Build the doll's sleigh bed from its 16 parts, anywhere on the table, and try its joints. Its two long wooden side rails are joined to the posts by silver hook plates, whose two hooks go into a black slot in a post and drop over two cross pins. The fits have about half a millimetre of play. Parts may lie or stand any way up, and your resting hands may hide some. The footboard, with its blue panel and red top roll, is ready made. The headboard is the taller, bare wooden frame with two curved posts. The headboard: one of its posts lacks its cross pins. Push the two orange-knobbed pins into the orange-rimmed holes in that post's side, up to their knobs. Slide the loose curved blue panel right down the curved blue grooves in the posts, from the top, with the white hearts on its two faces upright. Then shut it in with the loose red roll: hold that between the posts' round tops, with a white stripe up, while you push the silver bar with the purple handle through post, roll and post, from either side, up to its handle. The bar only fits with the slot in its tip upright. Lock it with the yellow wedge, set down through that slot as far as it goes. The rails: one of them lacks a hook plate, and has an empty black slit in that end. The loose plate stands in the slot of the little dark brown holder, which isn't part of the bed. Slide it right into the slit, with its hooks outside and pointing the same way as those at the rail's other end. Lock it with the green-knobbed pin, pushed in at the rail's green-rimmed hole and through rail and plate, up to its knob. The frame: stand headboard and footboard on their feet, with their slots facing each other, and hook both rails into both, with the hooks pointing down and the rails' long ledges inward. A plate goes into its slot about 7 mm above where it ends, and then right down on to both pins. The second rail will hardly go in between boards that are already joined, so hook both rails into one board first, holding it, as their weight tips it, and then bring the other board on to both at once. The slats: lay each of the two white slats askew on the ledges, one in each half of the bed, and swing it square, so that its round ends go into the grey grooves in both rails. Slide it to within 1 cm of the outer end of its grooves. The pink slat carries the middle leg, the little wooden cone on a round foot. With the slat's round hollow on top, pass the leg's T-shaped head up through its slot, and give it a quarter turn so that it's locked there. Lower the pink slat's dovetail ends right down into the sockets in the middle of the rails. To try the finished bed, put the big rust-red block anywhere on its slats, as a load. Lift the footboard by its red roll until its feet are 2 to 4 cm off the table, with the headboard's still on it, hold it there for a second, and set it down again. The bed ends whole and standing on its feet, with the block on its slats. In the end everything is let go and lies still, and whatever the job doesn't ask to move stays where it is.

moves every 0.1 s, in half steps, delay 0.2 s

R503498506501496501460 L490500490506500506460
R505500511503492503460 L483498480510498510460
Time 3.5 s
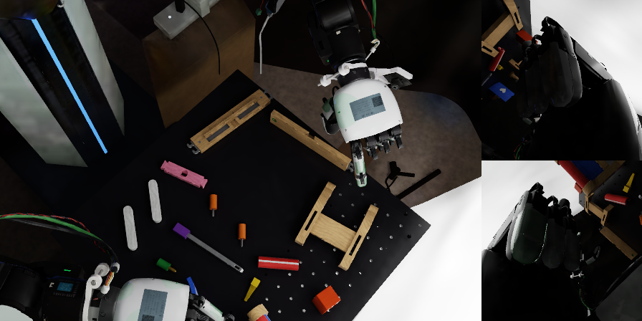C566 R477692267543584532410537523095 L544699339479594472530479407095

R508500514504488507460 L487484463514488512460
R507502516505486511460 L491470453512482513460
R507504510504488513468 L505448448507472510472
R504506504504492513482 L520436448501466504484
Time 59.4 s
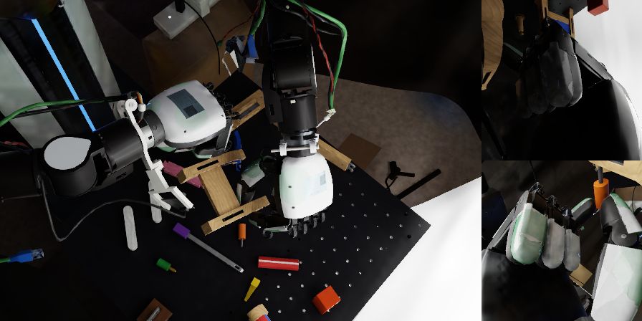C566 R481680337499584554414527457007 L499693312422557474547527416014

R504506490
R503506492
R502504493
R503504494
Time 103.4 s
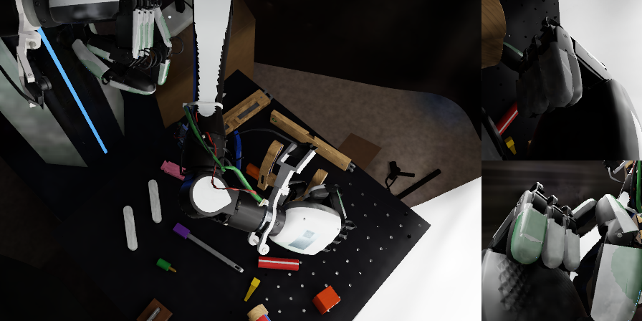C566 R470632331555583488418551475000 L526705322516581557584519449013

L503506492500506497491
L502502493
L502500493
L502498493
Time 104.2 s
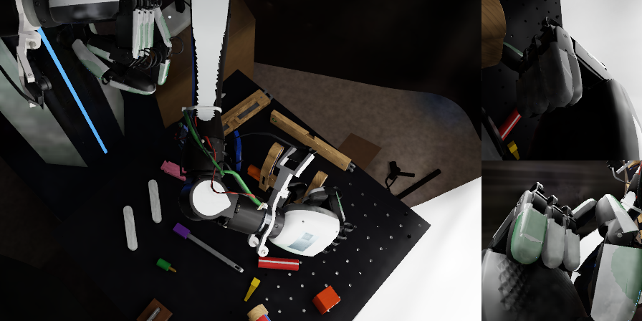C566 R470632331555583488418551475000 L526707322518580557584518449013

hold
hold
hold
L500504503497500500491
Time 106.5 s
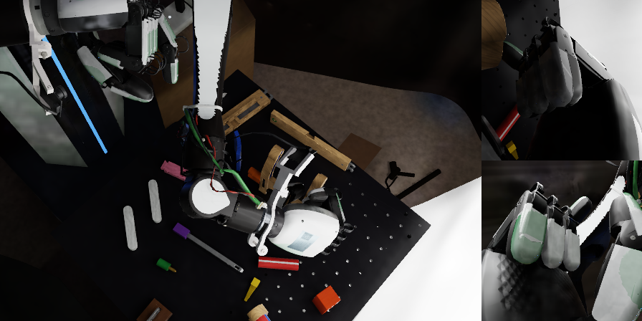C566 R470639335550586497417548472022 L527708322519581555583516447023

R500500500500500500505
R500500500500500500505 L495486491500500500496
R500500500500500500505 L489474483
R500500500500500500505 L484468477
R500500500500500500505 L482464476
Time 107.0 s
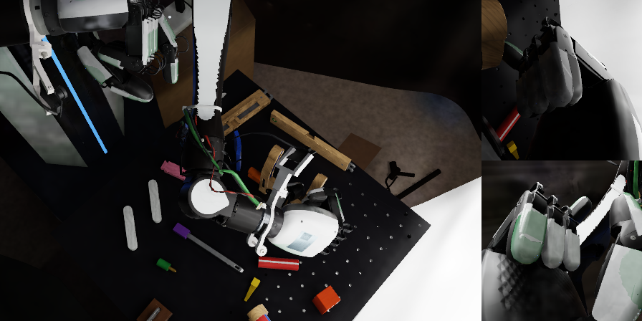C566 R470639335550586497417548472023 L526708322519581556583517448023

L485468478500510500500
L489474486503516497500
L487482493506528497500
L489486500507534496500
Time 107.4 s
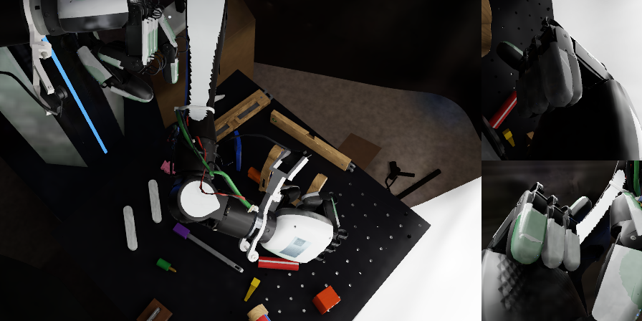C566 R470639335550586497417548472023 L523702318521580556582517445023

L490486504507538496500
L491484508507540496500
L493486513507540496500
L493486513507538496500
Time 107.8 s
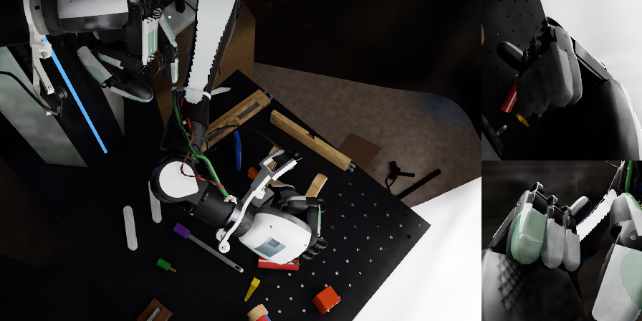C566 R470639335550586497417548472023 L520699316536577552567517428023

L495484513507538496500
L494484511504540496500
R506502497506504503500 L495486513503540497500
R511506495511508503500 L497486514503540497500
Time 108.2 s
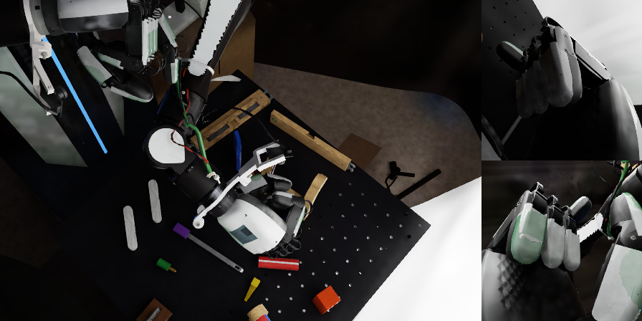C566 R470639335550586497417548472023 L517696317552573544546520413023

R518508496520512503500 L498486516503538497500
R523512501525512506500 L498486516503538497500
R527514502528514503500 L498488516501538499500
R531514501531516501500 L500488517501540499500
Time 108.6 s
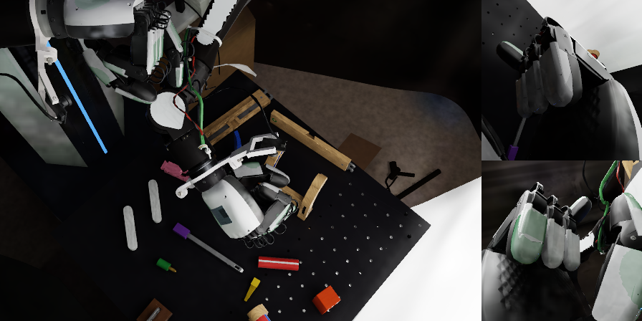C566 R472640335549587505414549483023 L514693318564571529520521404023

R533522491531516501500 L502488520500540497500
R533528482531518501500 L504488521499538499500
R533532474533518499500 L504488524500538500500
R532534472531518498500 L502488526500536500500
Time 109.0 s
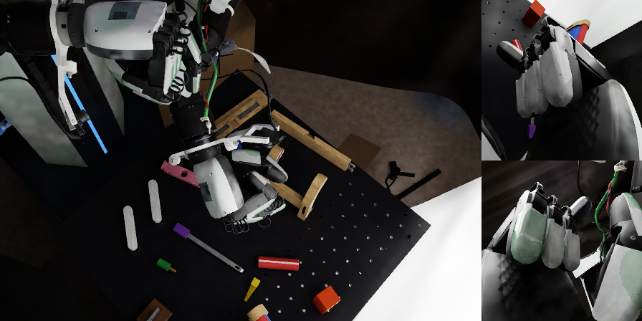C566 R477643335551584520414551505023 L512691319570571510493521403023

R533536468531518495500 L501488530499536501500
R533538468531518495500 L501488533496538501500
R533542468531516495500 L499488537496538501500
R533540468531514492500 L499486540496536498500
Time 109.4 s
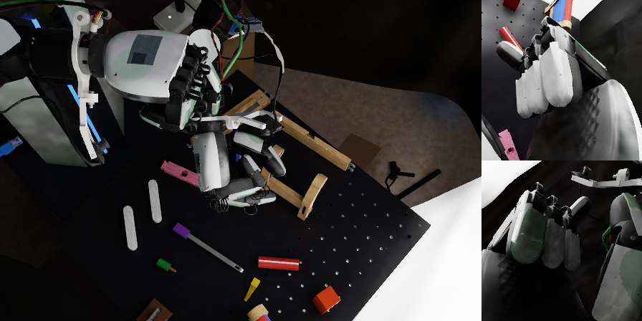C566 R484648330558575533419551527023 L509689321570571489466520408023

R533544468531512489500 L495488544496536501500
R533546468531512489500 L492488546496536501500
R530552471531506489500 L489492552497536500500
R527554474533504488500 L486496555499536501500
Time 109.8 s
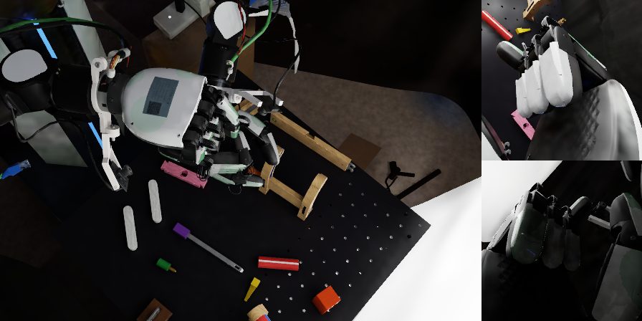C566 R490654326567559544426549546023 L505687327563570468441517421023

R520560475530500491500 L484506559500536503500
R515564481530496491500 L486514560501536504500
R505566487527492494500 L489530563500536506500
R496572493527488496500 L490542562497536506500
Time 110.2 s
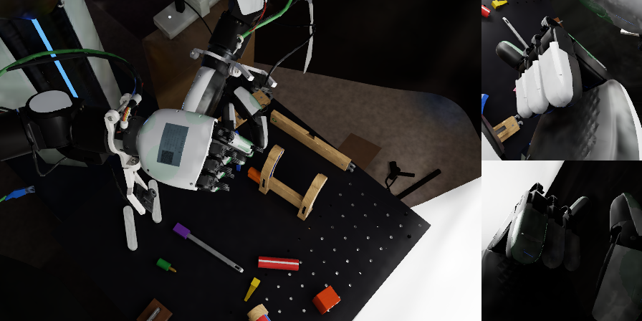C566 R495661323573538557432545558023 L499687336551570451422514440023

R496552493516492499500 L496538548503522506500
R492552494513492505500 L493546542500516506500
R487546507518488502500 L489550541490520507500
R486550505517488503500 L482564548496522510500
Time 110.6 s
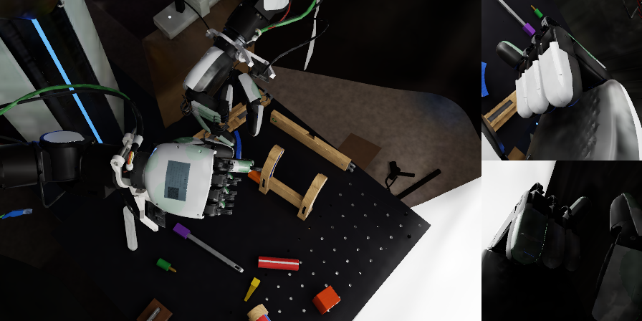C566 R495671323569524568429537559023 L496693345538570440411510456023

R493566501518490510500 L483574546496518510500
R501574501518492513500 L485570542487516510500
R504560502512494513500 L488560534493512510500
R517560503508498514500 L490550518500506508500
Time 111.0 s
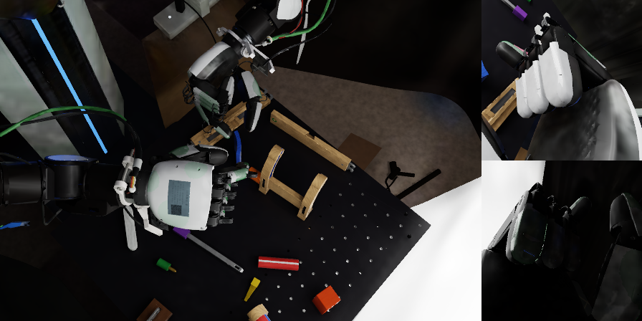C566 R493679325563515576423528558023 L495702352527565429406504467023

R531564504510500516500 L494536500
R538568505512502519500 L496530493497502503500
R536566515511500517500 L497520494
R532554522508498514500 L497510497
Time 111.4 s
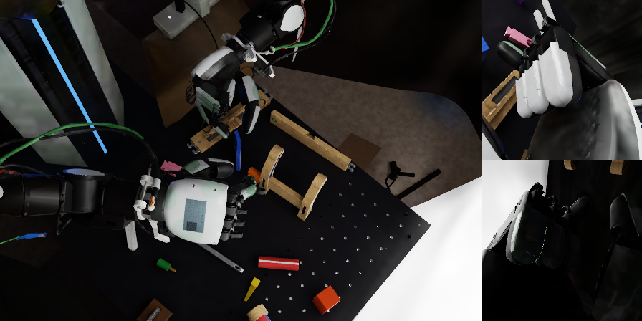C566 R496690324561516578421516559023 L494710355522565427404500471023

R528544520507498513500
R522536517507498510500
R518528513506498506500
R515520513
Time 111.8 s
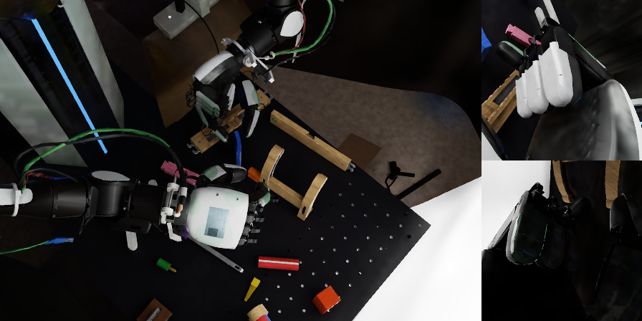C566 R501700326559517578420504560023 L494712355522564427404499471023

R512518513
R512514513
R511514512501500501500
R512512510
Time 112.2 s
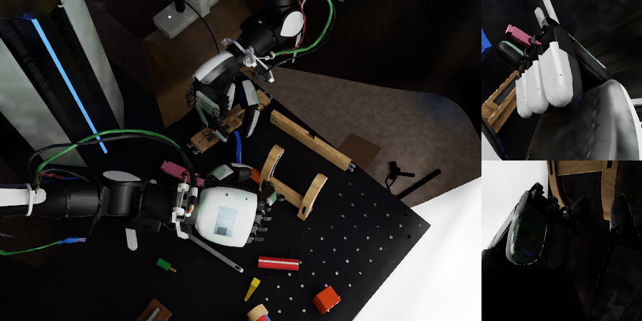C566 R504703328559517579419502559023 L494712355522564426404499471023

R511512512501500501500
R508510509
R504506504
hold
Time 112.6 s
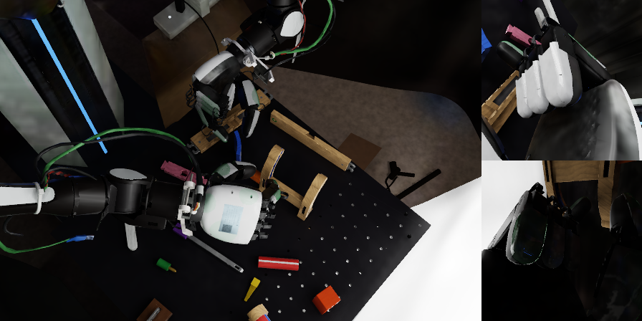C566 R505705330558517579419501559023 L494712355522564426404499471023

hold
hold
R507506504 L500506494
R510508507 L502512490
R510508513 L503516489
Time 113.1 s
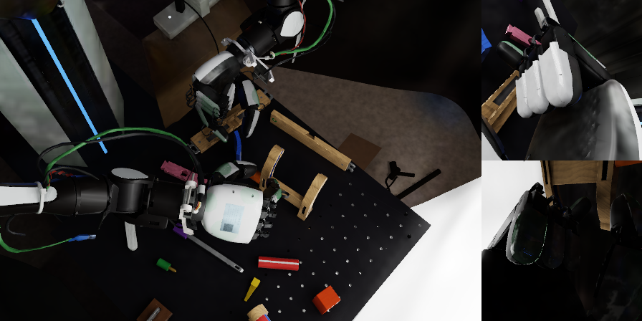C566 R506706330558517579419500559023 L494712355522564426404499471023

R507506510 L500512492
R507506510500500503500 L500510492
R508506509 L500512492
R511504512 L503512489
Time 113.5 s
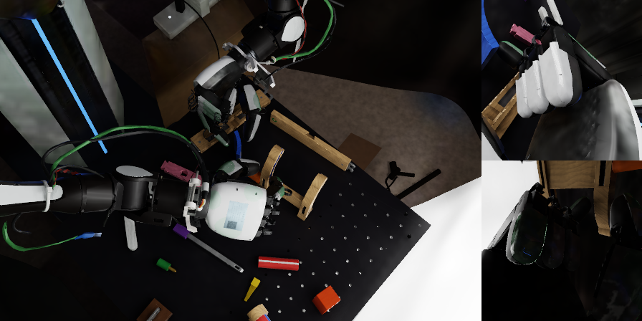C566 R507707332558517579420500559023 L494715354522564427404499471023

R510504513 L502512490
R507502510500500500474 L500506492500500500478
R503502506500500500474 L499504496500500500478
R501500501500500497485 L499500496500500500487
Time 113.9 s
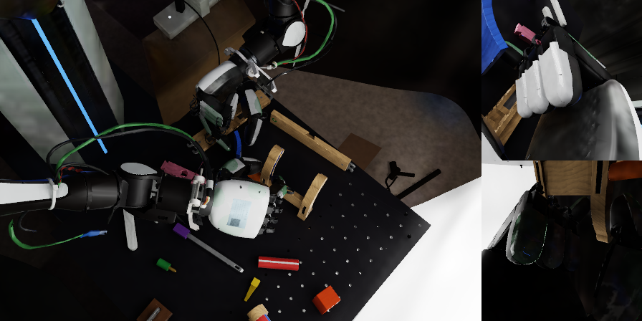C566 R508709333558518579420499559020 L495717353522565427404499471019

R501498501500500497489
R503498500500500500489
R503498500500500500489
hold
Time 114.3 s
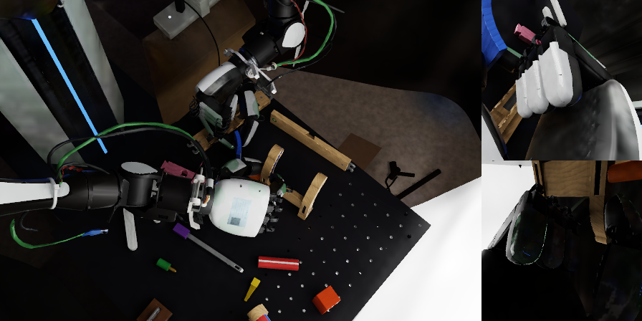C566 R508709333558518579420499559015 L495717352522565427404499471005

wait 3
R497482497500498503490 L500480500
R494464494501496504490 L499462499
R486454474501490510490 L506452492495502491500
R481456449501486516490 L515450483492504483500
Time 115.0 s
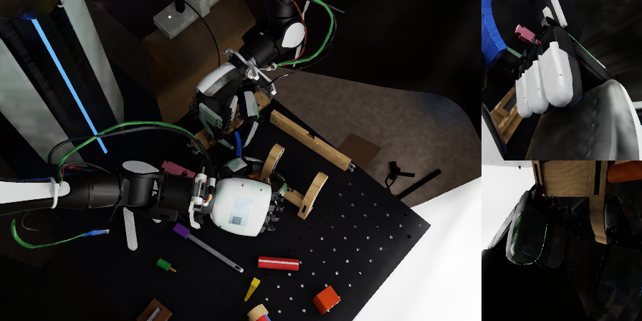C566 R508708334557519580419498558015 L494716352522565427404500471005

R471460429499482525490 L522456474488506473500
R465462417498482530490 L523456467485506467500
R476470437498490518490 L519472476488502478500
R476470440497492520490 L520472475489504477500
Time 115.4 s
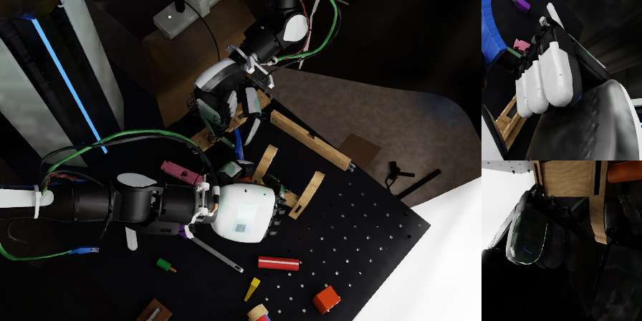C566 R504701328543525587413485547015 L496708348526558423404510475005

R466468441498488530490 L525472471488506470500
R477474458499492523490 L523474475491502479500
R480466456497494523490 L523472475489502477500
R470464457496488531490 L520470472488506470500
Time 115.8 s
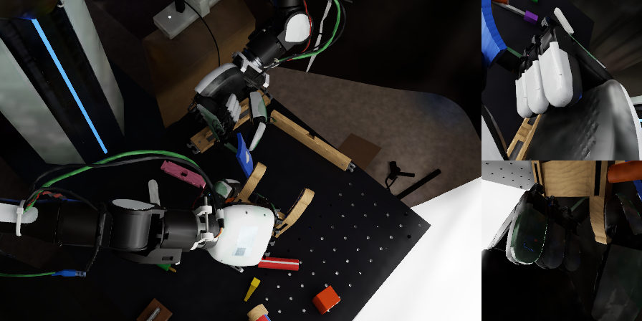C566 R498697318530533589413472540015 L499704343532548418406524478005

R466458453496488534490 L522464462484508466500
R471454455496492531490 L524460458482508464500
R475462468495492527490 L524462458484506466500
R481468480498492521490 L522460459484506466500
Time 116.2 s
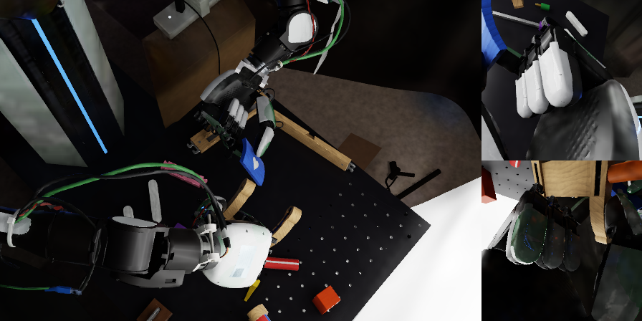C566 R491691309517541590418456536015 L502699338535534413411541480005

R493480493500496511490 L519462462482506467500
R500490500 L518466466484506471500
R501496504 L513476473491504479500
R500498503 L510480479492502483500
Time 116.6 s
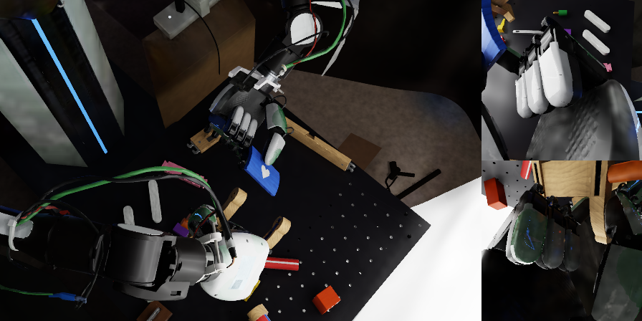C566 R488687305509545589423447535015 L506692331537516408422559479005

L510482482492502486500
L507484485493502487500
L507486487495502489500
L504490490496502493500
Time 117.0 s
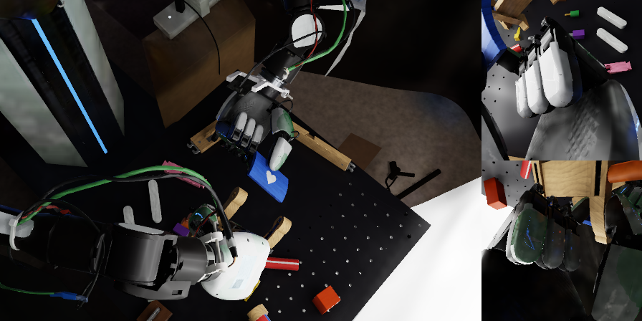C566 R488687305509545589423447534015 L508689327536507407429567477005

L504490490496502493500
L506490489496502490500
L504490490496502490500
L503492494497500494500
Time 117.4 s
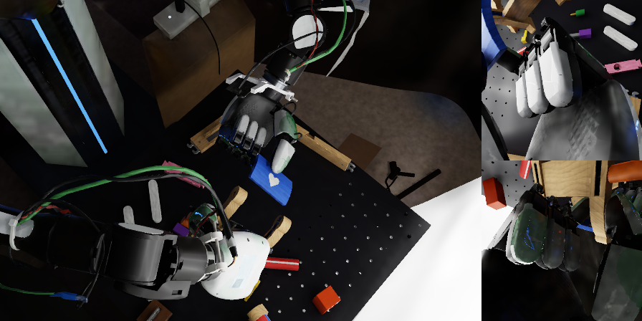C566 R488686305509544589423447534015 L509687325535502406433570477005

L501496499
hold
hold
hold
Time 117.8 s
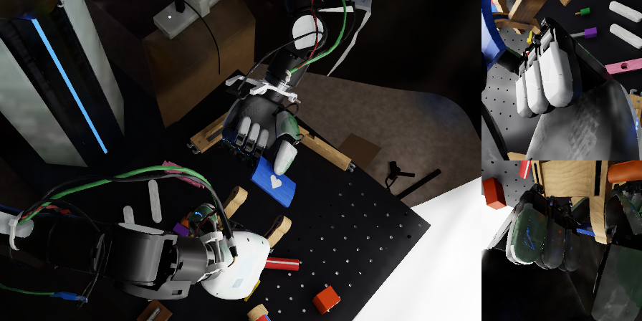C566 R488686305509544589423447534015 L510686324535500406436573476005

L503500497504504499500
L503500494510508496500
L503496492510510496500
L504492490510510496500
L502494493506506497500
L500494494
